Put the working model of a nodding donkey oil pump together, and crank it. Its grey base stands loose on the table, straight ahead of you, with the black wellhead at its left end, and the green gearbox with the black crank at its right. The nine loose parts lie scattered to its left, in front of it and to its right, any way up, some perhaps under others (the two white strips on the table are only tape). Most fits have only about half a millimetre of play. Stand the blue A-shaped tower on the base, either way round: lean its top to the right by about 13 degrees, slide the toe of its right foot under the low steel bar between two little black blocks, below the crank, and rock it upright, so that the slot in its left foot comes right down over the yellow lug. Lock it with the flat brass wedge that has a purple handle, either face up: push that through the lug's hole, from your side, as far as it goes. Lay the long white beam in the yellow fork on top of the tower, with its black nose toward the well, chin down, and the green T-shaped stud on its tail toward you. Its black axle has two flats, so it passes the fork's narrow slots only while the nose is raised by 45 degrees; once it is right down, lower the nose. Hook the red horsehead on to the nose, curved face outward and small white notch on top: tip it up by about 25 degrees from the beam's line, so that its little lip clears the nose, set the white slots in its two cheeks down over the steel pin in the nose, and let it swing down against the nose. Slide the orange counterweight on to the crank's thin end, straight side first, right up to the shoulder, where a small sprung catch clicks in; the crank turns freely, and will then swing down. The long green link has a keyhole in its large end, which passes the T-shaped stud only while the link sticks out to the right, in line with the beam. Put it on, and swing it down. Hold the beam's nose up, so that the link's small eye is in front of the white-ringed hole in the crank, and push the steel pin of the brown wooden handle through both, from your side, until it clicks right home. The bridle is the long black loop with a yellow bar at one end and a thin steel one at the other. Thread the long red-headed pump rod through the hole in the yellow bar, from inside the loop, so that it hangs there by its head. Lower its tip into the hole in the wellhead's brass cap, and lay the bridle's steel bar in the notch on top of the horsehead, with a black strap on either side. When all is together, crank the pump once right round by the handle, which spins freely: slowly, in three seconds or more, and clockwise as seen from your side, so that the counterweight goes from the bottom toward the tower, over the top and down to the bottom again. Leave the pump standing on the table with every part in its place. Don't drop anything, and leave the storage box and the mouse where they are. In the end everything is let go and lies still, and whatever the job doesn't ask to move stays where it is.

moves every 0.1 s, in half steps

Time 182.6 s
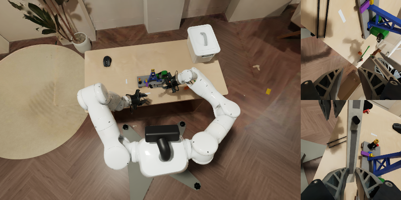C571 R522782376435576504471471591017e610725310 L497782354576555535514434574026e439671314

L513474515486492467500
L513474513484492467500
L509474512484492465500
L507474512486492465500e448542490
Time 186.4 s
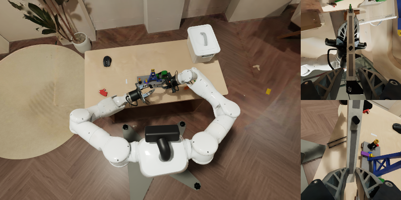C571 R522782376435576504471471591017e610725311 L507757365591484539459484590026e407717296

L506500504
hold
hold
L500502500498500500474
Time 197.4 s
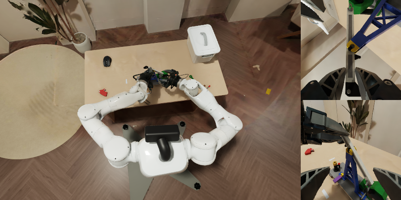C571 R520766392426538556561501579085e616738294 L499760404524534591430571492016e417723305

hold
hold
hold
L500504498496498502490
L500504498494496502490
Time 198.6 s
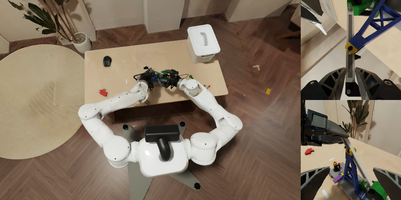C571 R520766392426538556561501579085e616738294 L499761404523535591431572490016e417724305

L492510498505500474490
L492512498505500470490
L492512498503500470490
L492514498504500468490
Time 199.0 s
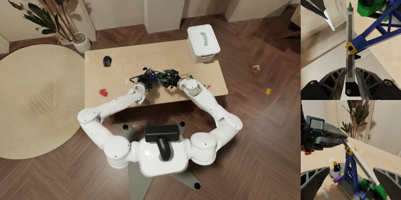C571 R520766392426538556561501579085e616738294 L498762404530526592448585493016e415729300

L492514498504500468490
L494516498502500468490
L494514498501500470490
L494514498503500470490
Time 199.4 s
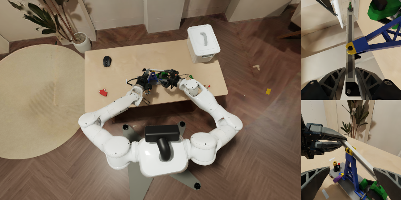C571 R520766392426538556561501579085e616738294 L497764403535517592466594495016e415735296

L496516498503500470490
L496516500502498468490
L496516500502498468490
L498516500503500470490
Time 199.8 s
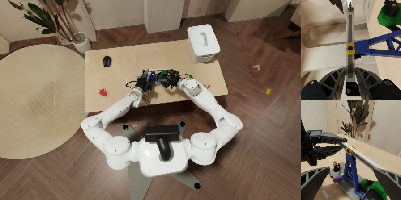C571 R520766392426538556561501579085e616738294 L496767403537505593491600498016e417742291

L498516500503500470490
L500516500504500468490
L500516500504500468490
L500514500502500468490
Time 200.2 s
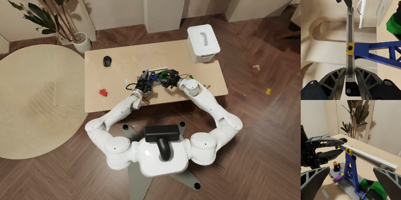C571 R520766392426538556561501579085e616738294 L496769403538493592514599501016e421749289

L502514500501500470490
L500510500501500482490e521526489
L500506502e510514490
hold
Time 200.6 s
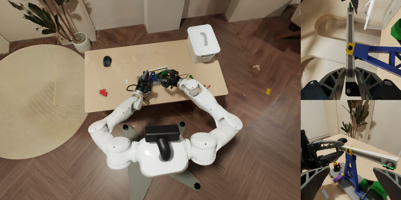C571 R520766392426538556561501579085e616738294 L496771403537488592525597502016e424753287

hold
hold
L500502500500500502514
L500502498500500502514
L500502498500500500512
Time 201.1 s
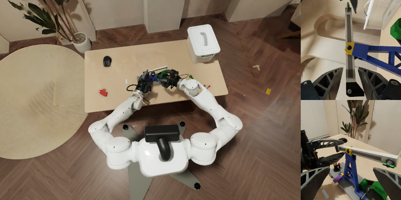C571 R520766392426538556561501579085e616738294 L496771403537489592525597502028e424753287

hold
hold
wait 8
R526518495498506498500 L491502478
R550534492496512496500 L480506453
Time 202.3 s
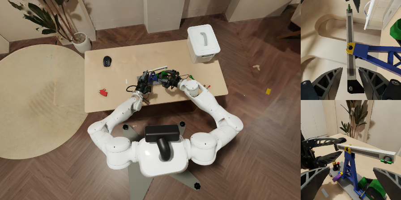C571 R521767392427538557562501579085e617738293 L496771402537488592525597503029e423753286

R556538493494512496500 L480510451
R555534491494510496500 L470514459490498498509
R560538491496512496500 L456516462484494493509
R556536493496510496500 L453516468484494493505
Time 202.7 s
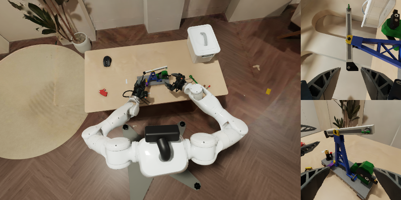C571 R534776390434542562569501572085e622735287 L488774392534494594527596496037e416750278

R555536491494510496500 L453518478482494491512
R560536493496512496500 L445520485476492489512
R555536491496512496500 L450516490480492489507
R555538491494512496500 L452514492480492489508
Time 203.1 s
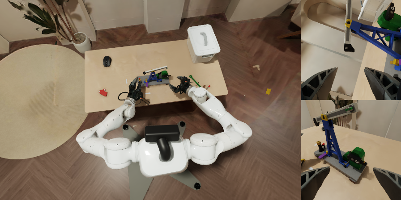C571 R545783389440546566574502567085e625733282 L478778389529506596535592484050e410746273

R560538491494512496500 L446520489476492489508
R556536493496510496500 L448514492480494491500
R558538493496512496500 L450514490480494489507
R562540491494512496500 L446518489476492489506e481480473
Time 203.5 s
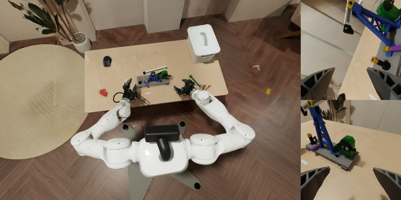C571 R555789387446549569579502561085e627731279 L467783387525520595544585471060e406741269

R558538491494510496500 L450516492478492491500e485482477
R534522496496506498500e503502486 L444516491478490489506
R512508499e498508492 L436520489475490487506
L452514492482494491500
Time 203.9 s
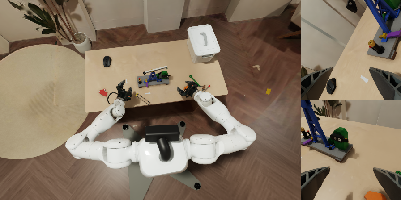C571 R561793386449551570582502558085e628730276 L456787385521534592553575460067e402736265

L452512492482494491500
L443522487473492489500
L450512494480492493500
L450512496482492491507
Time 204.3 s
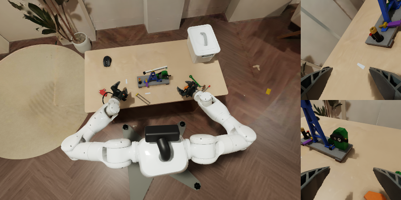C571 R561793386449551570582502558085e628730276 L447791382520546586560564452068e399730263

L438522489475490487507
L444514493482492493500
L446514495482492493500
L440522491475490487500
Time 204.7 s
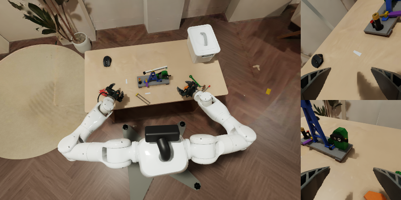C571 R561793386449551570582502558085e628730276 L439796380520557580566552446073e398726262

L442510497482492493500
L444510497482492493508
L438520491474490489508
L444510497482492491505
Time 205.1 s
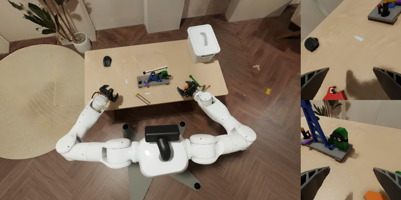C571 R561793386449551570582502558085e628730276 L427800377520569570573537443081e397724262

L444508497482492491500
L436518491474490489500
L446510497482490491500
L452510500484490491500
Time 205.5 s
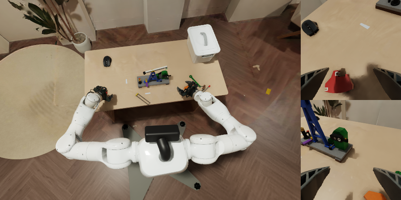C571 R561793386449551570582502558085e628730276 L416803376521577561578524443081e397723264

L452516494478492489500
L448514498480492491500
L470506503490494496500
L478504501492496496500
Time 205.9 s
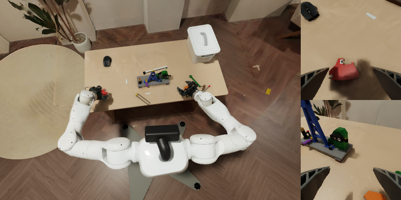C571 R561793386449551570582502558085e628730276 L408806374523583552582512444081e398725267

L478508497490496494500
L474506499492496496500
L480506499494496496500
L484504499494496498500
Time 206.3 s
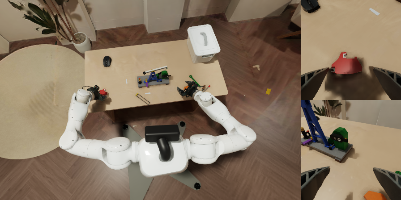C571 R561793386449551570582502558085e628730276 L404808373525585546584505446081e399727269

L486504499494498498500
L488504501494498496500e508514510
L486504501494498496500
L488502501
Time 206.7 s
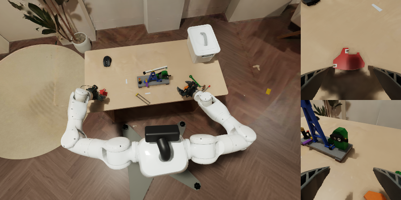C571 R561793386449551570582502558085e628730276 L401809372526586543584501446081e400728271

L492500502
hold
hold
hold
L509522514498500500500
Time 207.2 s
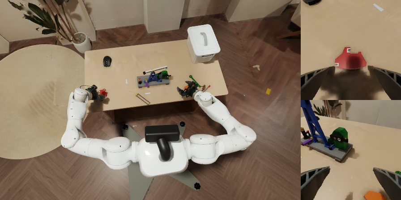C571 R561793386449551570582502558085e628730276 L401810373526587543585501447081e400729272

L515542523
L517540521
L507530516
L505526516
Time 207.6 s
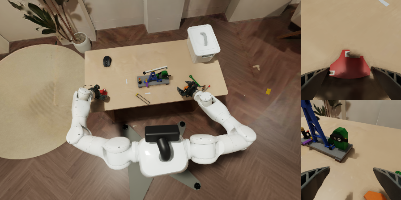C571 R561793386449551570582502558085e628730276 L403818377526587542585500447081e404734277

L506516510
L500504504
hold
L498498502500500500460
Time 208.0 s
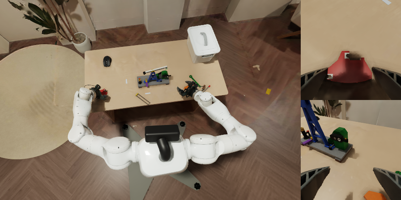C571 R561793386449551570582502558085e628730276 L404819377526587542585500447078e405735278

L500498502500500500460
L502498500500500500460
L502500500500500500460
L500500500500500498460
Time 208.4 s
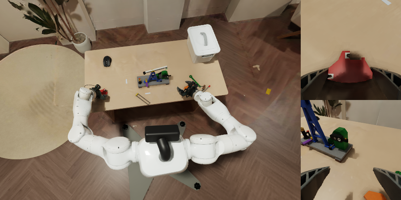C571 R561793386449551570582502558085e628730276 L404819377527587542585500447074e405735279

hold
hold
L502486500
L502474500
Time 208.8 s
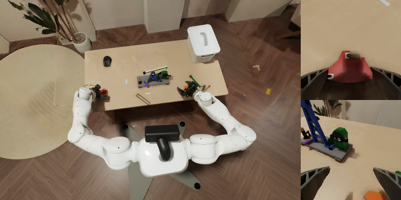C571 R561793386449551570582502558085e628730276 L404818377527587542585499447074e405734278

L498466502
L498466502
L498478502
L498490502
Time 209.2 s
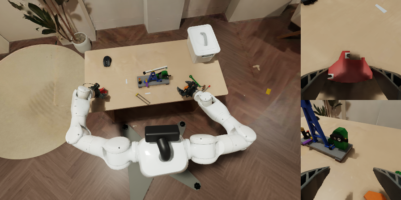C571 R561793386449551570582502558085e628731276 L404813378527587542585499447074e403732277

hold
hold
R474488499502496502500 L512488505508504506490
R446474497504492502500 L528478509516508511490
R428464499506488504500 L538476508517512513490
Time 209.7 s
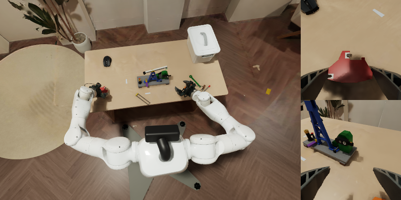C571 R555790386447550569580502561085e627732277 L407810379524585547583508444074e402731274

R452474500504492502500 L524488501510508508490
R454478498504494502500 L524486503510508506490
R442472497504492502500 L528480507514510511490
R428464497504488504500 L536476510517512513490
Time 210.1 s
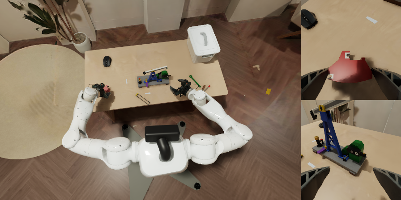C571 R544785386442547567576502565085e625734280 L413806381521582554578519441074e400730271

R454474500504492504500 L524486503512508509490
R454476498504492504500 L522488503510506508490
R442474495504490502500 L526482507514508511490
R428464497504488504500 L536476508517512513490
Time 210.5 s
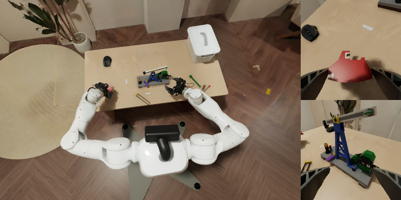C571 R534780386437544564572502570085e622737283 L418802383518578560573530439074e399729268

R454476498504492502500 L522486503512508509490
R454476498504492502500 L524486503510508508490
R442472497504490502500 L526480509513510513490
R428462497504488504500e471528523 L536478510517512513490
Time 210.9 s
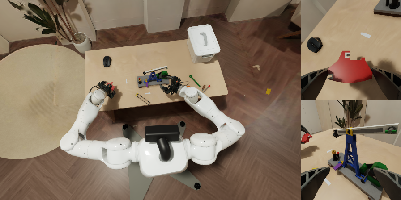C571 R523775385433542561567501574085e619740287 L423798385516573567566542438074e399728267

R454476496502494502500e479522511 L524488503510506506490
R456474498504494504500 L524490501510506508490
R444472497504492504500 L526482507515510513490
R430464499506488504500 L538480506515512513490
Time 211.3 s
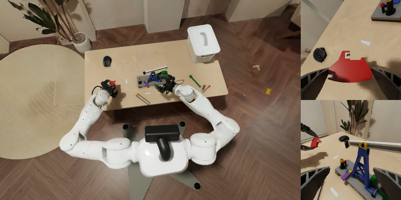C571 R514770385429539558564501577085e614744290 L428795386515568572560551439074e399728266

R458478500504492502500 L522488503510508508490
R486492499 L532482505514510511490
L543472512523514517490
L557466513525518519490
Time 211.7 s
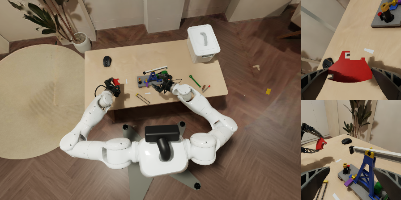C571 R508768385427538557561501579085e612745293 L435789389515558580548567443074e399729266

L559470513525518517490
L559466515525516517490
L559466515525516519490
L559464515527518519490
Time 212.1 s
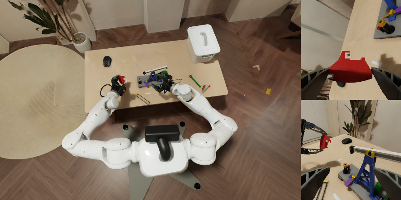C571 R508768385426538556561501579085e612745293 L447782392517544588531582452074e400731268

L559464515527518519490
L559466513525516519490e514526509
L559464515525516517490e516526511
L555466515525516517490
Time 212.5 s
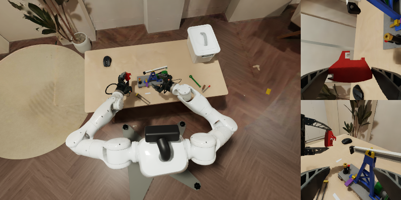C571 R508768385426538556561501579085e612745293 L458774395523530593513593467074e403736270

L555466515525516519490
L555466517525516519490
L555466517527516519490
L532480509516510511490
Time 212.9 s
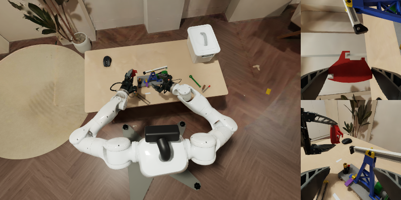C571 R508768384426538556561501579085e612745293 L469767398530516594498599484074e405738274

L528486507512508509490
L529482511515510513490
L533482512516510511490
L518490507510506506490
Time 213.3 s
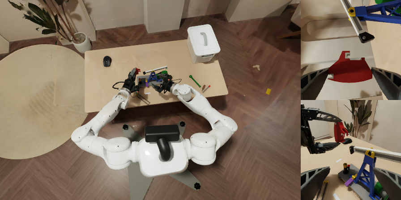C571 R508768384427538556561501579085e612745293 L474764399534510593490599493074e407739277

L516502505506504504490
L516510505504502504490
L518512505
L514510505502502502490
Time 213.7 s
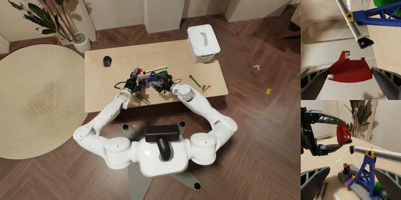C571 R508768384427538556561501579085e612745293 L477765400536508593488599496074e409741278

L512508503504502504490
L512508503
L514508505504502502490
L510506504
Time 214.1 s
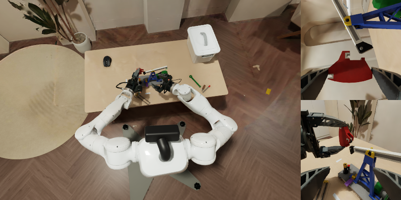C571 R508768384427538556561501579085e612745293 L480766401537506593486599499074e410743279

L502506502
hold
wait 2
L504506500
L506508500498500502490
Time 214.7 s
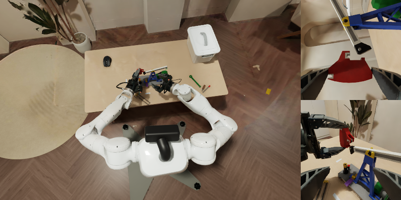C571 R508768384427538556561501579085e612745293 L481767401537506593486599499074e411743280

L504506500
hold
L506504500
L508510500
